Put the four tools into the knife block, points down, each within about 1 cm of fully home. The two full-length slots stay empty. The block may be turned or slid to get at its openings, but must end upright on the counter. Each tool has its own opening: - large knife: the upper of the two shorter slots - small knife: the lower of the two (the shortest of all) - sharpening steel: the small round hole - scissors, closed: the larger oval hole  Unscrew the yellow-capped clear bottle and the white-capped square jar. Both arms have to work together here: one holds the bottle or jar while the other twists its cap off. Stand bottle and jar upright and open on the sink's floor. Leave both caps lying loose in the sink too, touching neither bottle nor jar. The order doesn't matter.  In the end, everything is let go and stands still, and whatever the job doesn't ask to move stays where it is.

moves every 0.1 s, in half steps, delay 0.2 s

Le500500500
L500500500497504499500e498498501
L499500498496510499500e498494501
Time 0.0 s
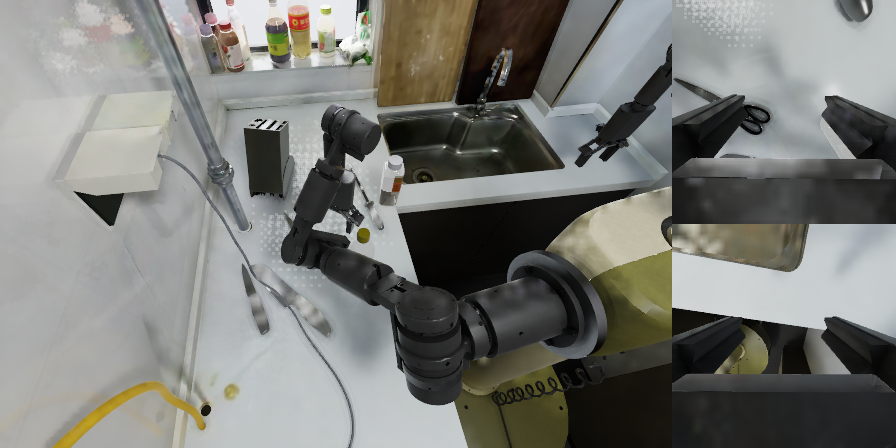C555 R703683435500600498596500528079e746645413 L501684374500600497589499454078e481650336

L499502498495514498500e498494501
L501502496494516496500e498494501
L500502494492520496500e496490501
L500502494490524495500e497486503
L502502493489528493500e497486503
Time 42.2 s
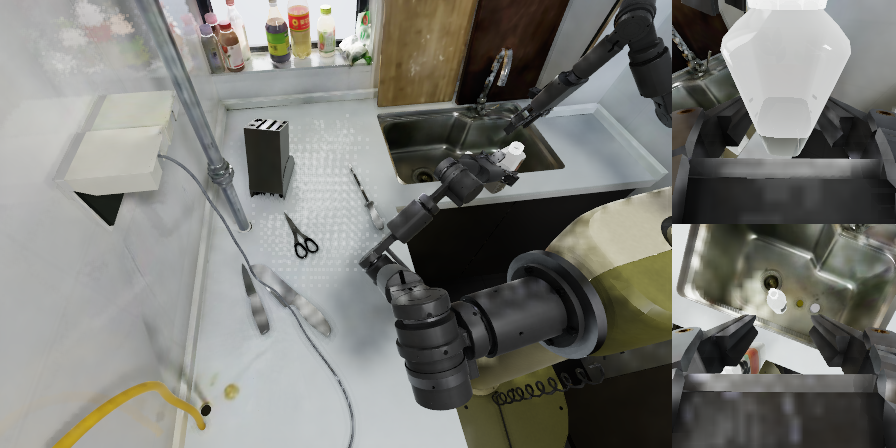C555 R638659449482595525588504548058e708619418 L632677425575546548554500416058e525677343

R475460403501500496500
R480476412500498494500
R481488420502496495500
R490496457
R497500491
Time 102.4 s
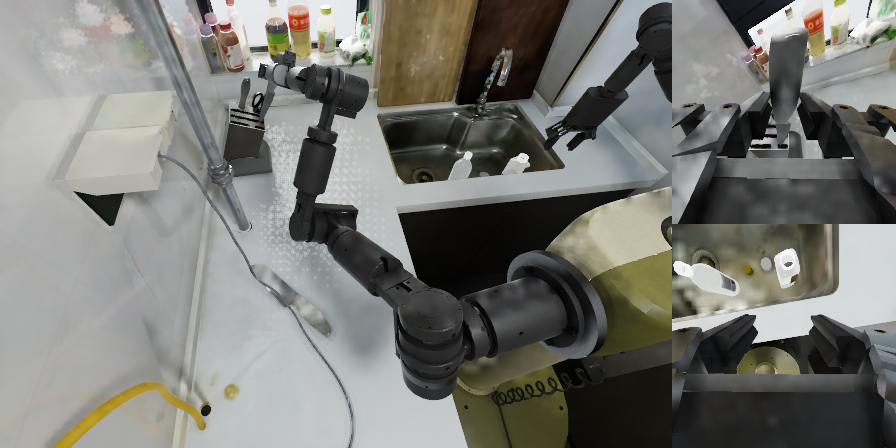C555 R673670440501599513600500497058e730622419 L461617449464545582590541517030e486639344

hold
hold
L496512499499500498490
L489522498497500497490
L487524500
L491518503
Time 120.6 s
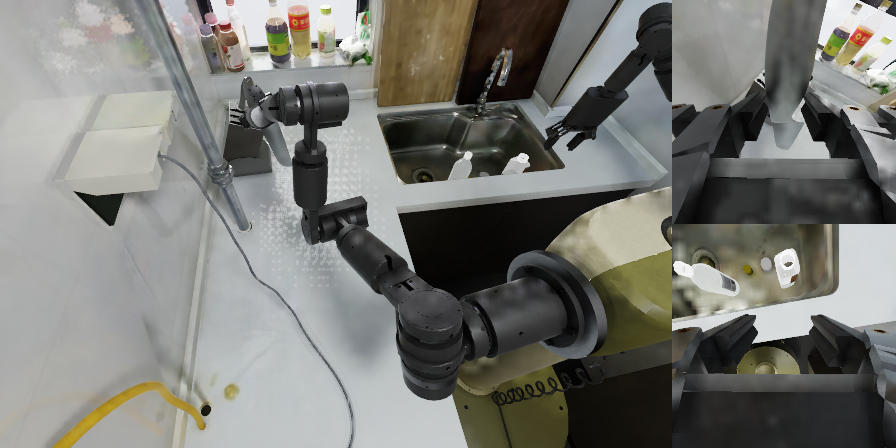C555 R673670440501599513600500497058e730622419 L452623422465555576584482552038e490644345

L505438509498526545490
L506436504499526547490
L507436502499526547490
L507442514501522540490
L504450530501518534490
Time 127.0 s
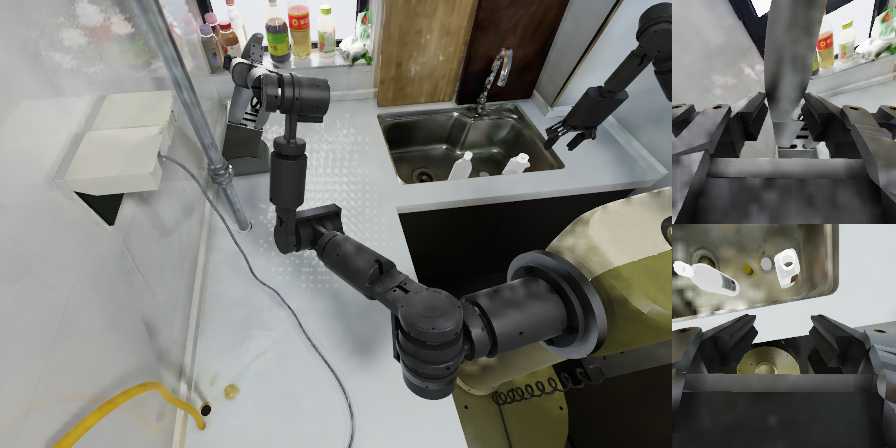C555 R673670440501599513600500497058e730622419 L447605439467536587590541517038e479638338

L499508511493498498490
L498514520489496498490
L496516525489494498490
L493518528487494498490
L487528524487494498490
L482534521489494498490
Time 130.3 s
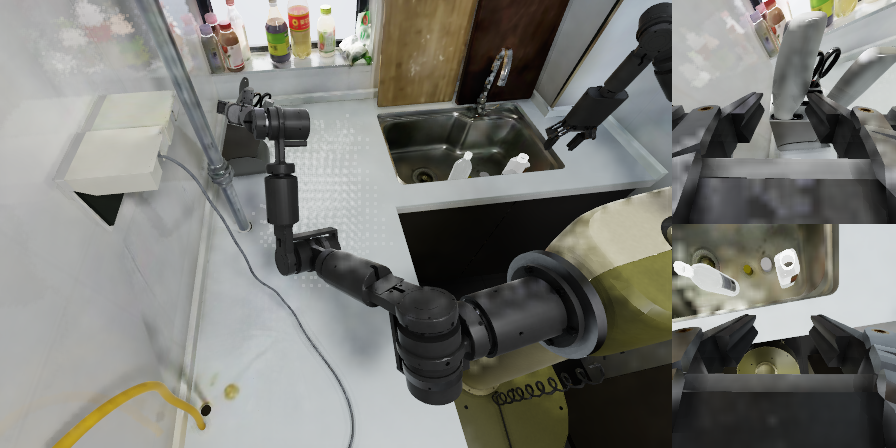C555 R673670440501599513600500497058e730622419 L434637440463549579590541517047e478651331

L540472467
L522486484
L504498499
hold
hold
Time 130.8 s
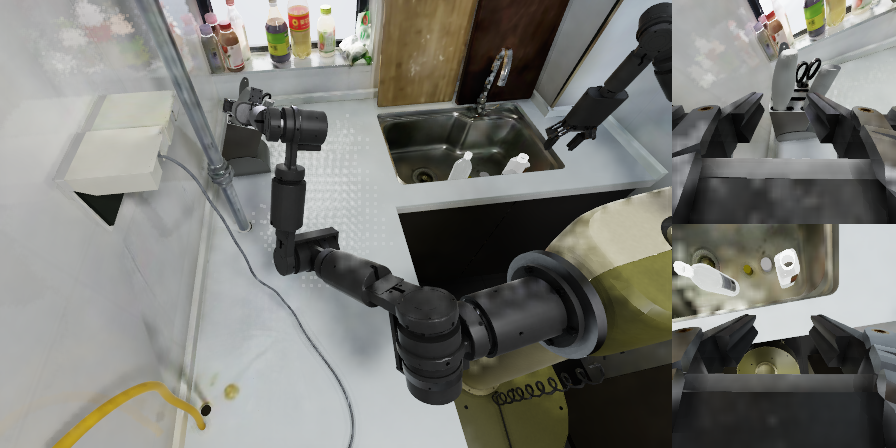C555 R673670440501599513600500497058e730622419 L442630431463548579590541517047e477650331

hold
hold
hold
hold
hold
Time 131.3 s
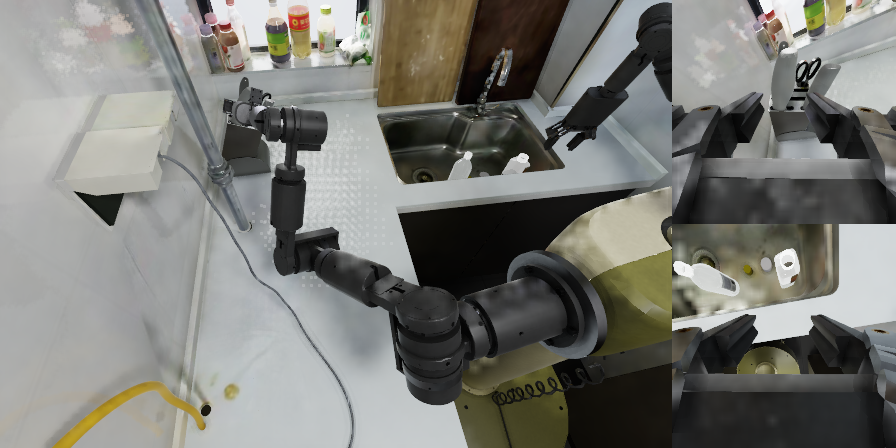C555 R673670440501599513600500497058e730622419 L442630431463549579590541517047e477650331

hold
hold
hold
hold
hold
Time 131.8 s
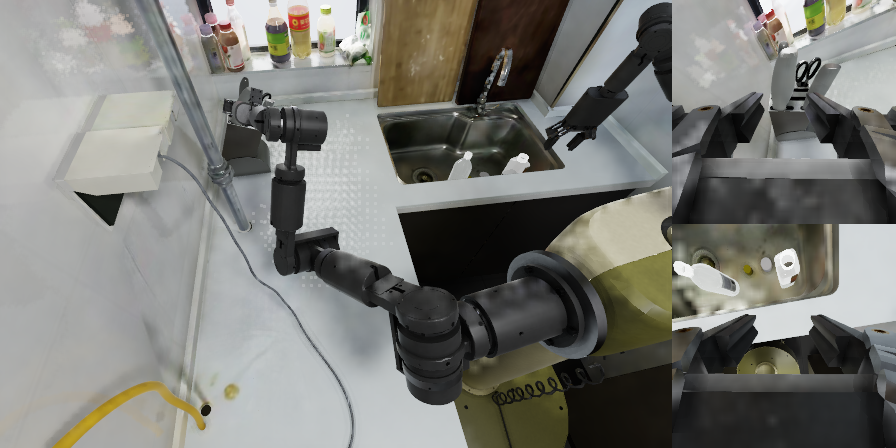C555 R673670440501599513600500497058e730622419 L442630431463549579590541517047e477650331

hold
hold
hold
hold
hold
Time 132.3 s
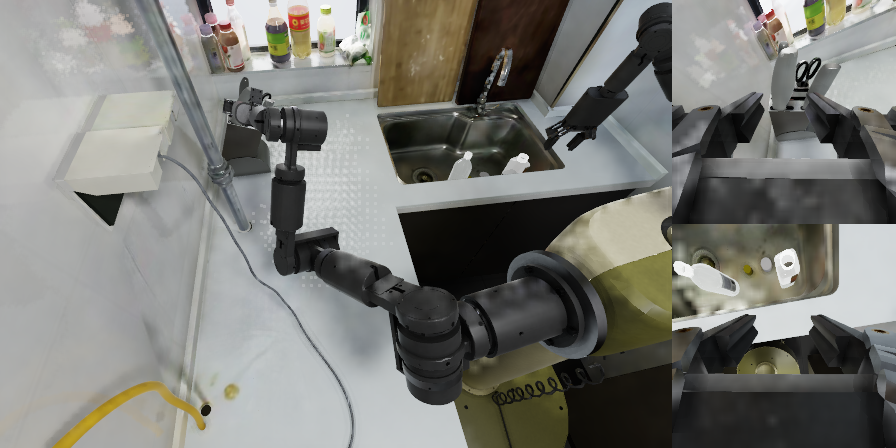C555 R673670440501599513600500497058e730622419 L442630431463549579590541517047e477650331

done
